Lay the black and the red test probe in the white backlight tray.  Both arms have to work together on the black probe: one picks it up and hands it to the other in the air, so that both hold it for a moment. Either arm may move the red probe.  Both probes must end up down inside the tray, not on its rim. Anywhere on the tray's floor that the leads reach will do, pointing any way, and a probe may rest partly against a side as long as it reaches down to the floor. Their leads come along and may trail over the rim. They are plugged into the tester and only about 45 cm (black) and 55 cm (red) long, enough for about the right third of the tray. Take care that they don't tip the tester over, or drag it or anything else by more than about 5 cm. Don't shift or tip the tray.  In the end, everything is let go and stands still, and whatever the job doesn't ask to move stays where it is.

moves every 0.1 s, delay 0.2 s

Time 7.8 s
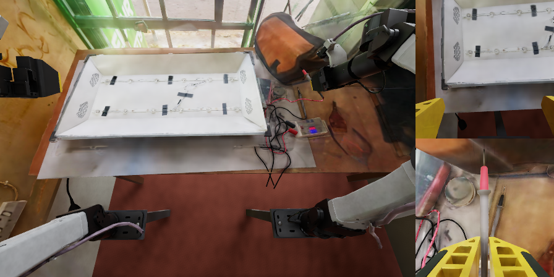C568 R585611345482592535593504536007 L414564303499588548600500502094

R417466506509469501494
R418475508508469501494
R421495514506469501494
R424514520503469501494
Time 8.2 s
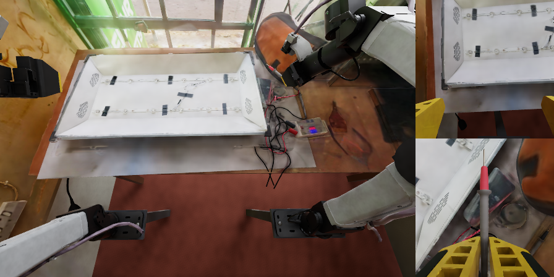C568 R557604346470590532576501565007 L414564303499588548600500502094

R431530526501469501494
R436534531502469501494
R444533529503470501494
R449531526504471502494
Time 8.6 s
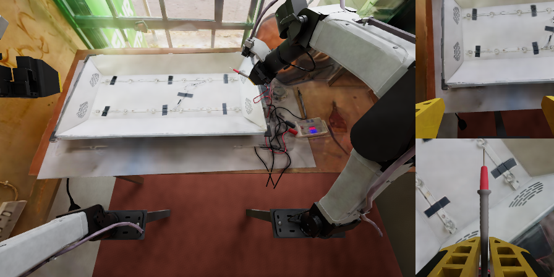C568 R533616354462590519551503586007 L414564303499588548600500502094

R460525517505480502494
R469520512505488502494
R478511508504494502494
R482507507504496502494
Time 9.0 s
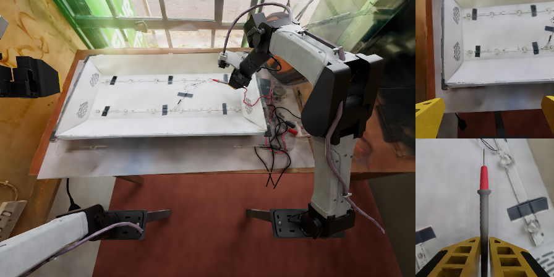C568 R520630359458590510531504595007 L414564303499588548600500502094

R486504506504498502494
R488503505503498502494
R490504500
R492507498
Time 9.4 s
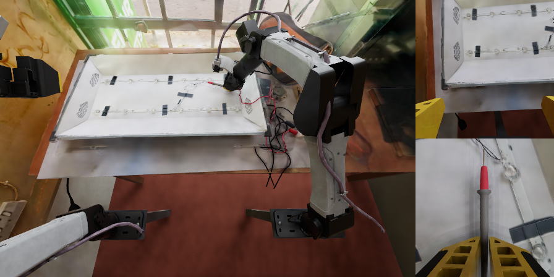C568 R516633361457589513528500596007 L414564303499588548600500502094

R493505498
R494504498
R495503498
R495502498
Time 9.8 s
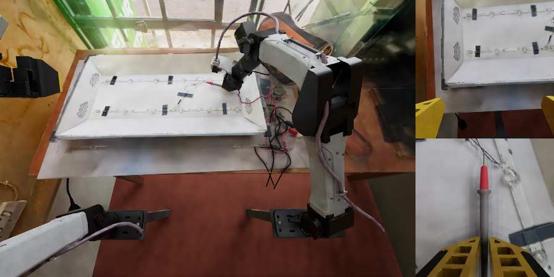C568 R515634361457589513528500596007 L414564303499588548600500502094

R495501498
R495501498
R495501498
R495501498
R495501498
R495501498
R495501498
R496501499
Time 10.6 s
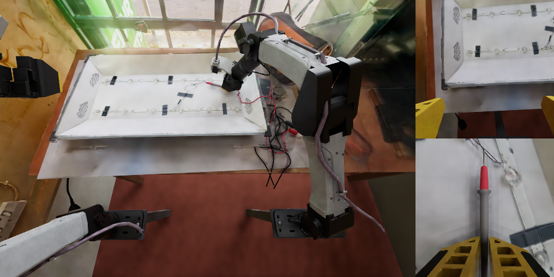C568 R515634361457589512528500596007 L414564303499588548600500502094

R498500500
hold
hold
hold
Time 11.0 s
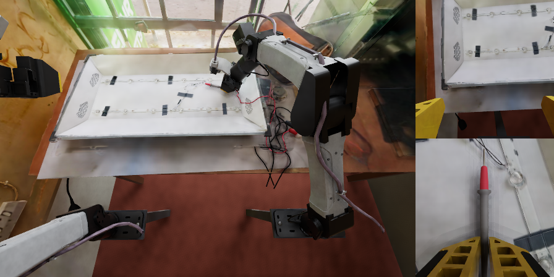C568 R514635360456589512527501596007 L414564303499588548600500502094

R499499501500500501530
R499499501500500500530
R500499501500500500519
R500498502
R500497502
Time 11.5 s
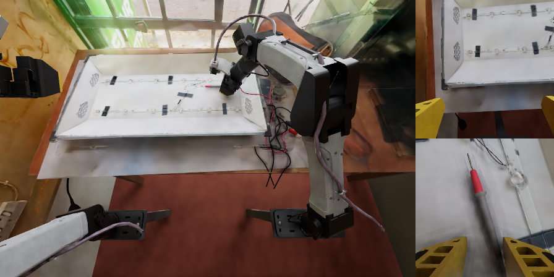C568 R514635360456589511527501596035 L414564303499588548600500502094

R500497502
R504490501
R508482499
R515468496501503500500
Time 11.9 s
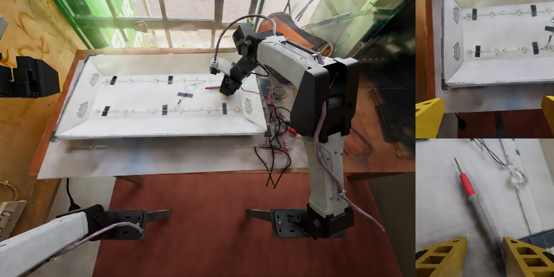C568 R514635360456589511527501596035 L414564303499588548600500502094

R522454495502505500500
R533437490502516499500
R542422490503526499500
R556420487503535497500
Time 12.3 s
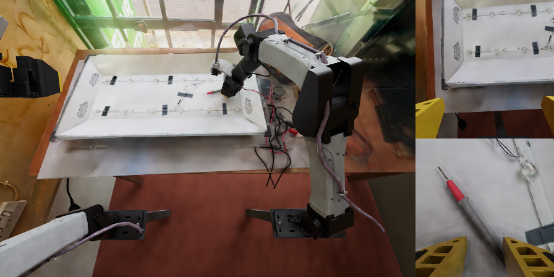C568 R517631356457590508529506595035 L414564303499588548600500502094

R566428484502540496500
R579449484499543495500
R587467485498545495500
R592481485497545494500
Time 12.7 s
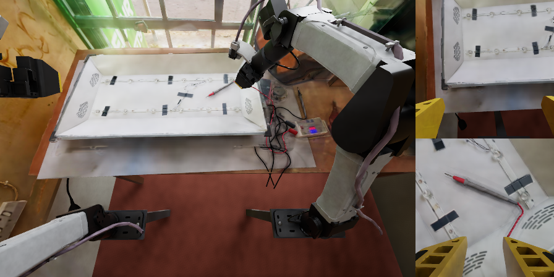C568 R534610351463590522559505581035 L414564303499588548600500502094

R593485486498544494500
R591485488500544494500
R590484487500543493500
R587496486500541493500
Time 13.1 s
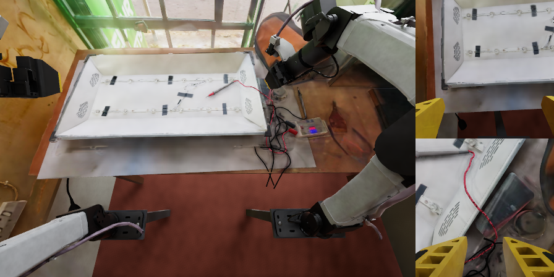C568 R562610346478594527588506548035 L414564303499588548600500502094

R583508485500539493500
R567526486501527494500
R551537487501517495500
R533536489501508496500
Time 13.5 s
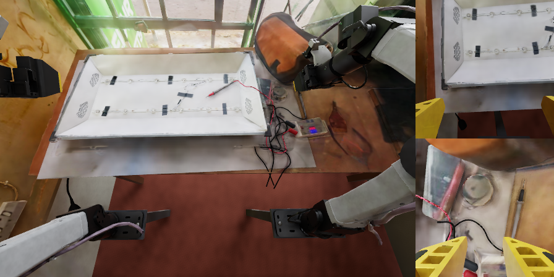C568 R587616343493595531599503512035 L414564303499588548600500502094

R522533491500505497500
R516526493500503497500
R513523493498502497500
R511512494498501497500
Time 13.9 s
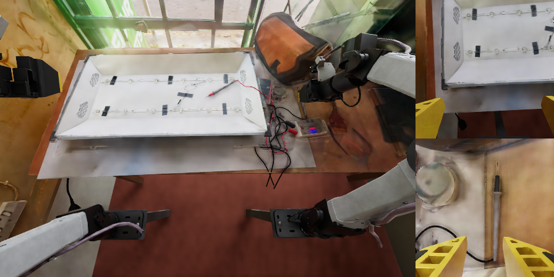C568 R593628342496594534600503506035 L414564303499588548600500502094

R511504496499501497500
R511500497500501497500
R511499497500502497500
R510499497500502497500
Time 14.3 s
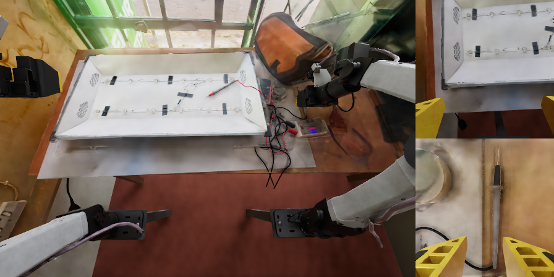C568 R593632341495595532600503506035 L414564303499588548600500502094

R510499497500502497500
R510499497500502497500
R510499497500502497500
R510499497500502497500
R509499498500501497500
R507497499
R504497500
R503497500
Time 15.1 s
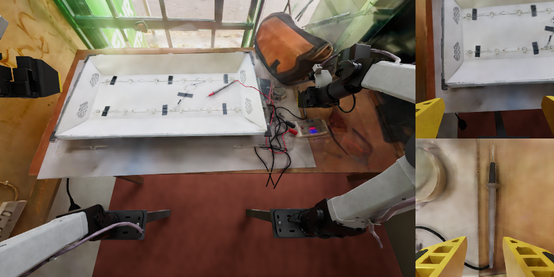C568 R595632340496595532600502505035 L414564303499588548600500502094

R503497500
R503497500
R503497500
R502497500
R501497500
R500497500
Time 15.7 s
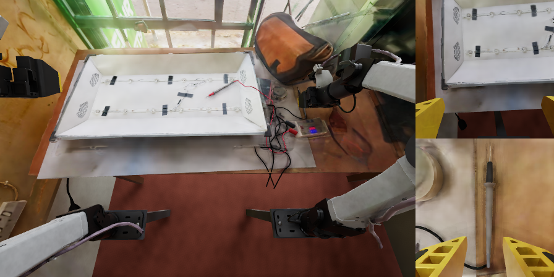C568 R595632340497595532600501505035 L414564303499588548600500502094

R500497501
R500497501
R500496501
R500496501
R500496501
R500496501
R500499501
R501502502
R501504501
R501507500
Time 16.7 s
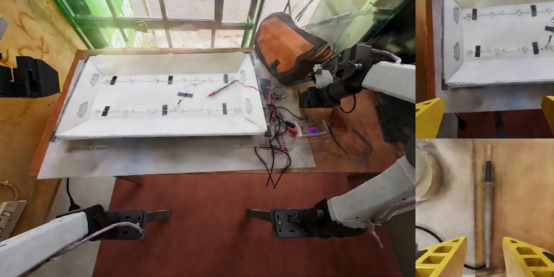C568 R595632340498595532600501505035 L414564303499588548600500502094

R501510499
R500511499
R500513498
R500515498
